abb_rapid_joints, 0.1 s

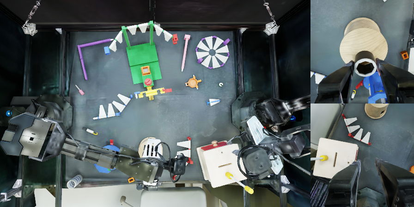R joints 26 -42 28 -1 71 1, -109 -246 300, -23 48 -85, 90 43 0, 24. L joints -19 28 -22 0 83 -14, -157 14 142, 0 -1 -100, -99 11 0, 36. Camera -20 6 857, 9 -2 -100, -1 -100 2
T_ROB_R: MoveAbsJ [25.9,-41.8,28.1,-0.5,71.1,1.3], vmax, fine, tool0;
T_ROB_R: g_MoveTo 23.8;
T_ROB_L: MoveAbsJ [-18.7,28.3,-21.7,0.3,82.8,-13.5], vmax, fine, tool0;
T_ROB_L: g_MoveTo 35.9;

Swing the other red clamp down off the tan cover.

T_ROB_R: g_MoveTo 24.3;
T_ROB_L: MoveAbsJ [-18.8,28.7,-21.3,0.4,82.6,-13.3], vmax, fine, tool0;
T_ROB_L: g_MoveTo 0.0;
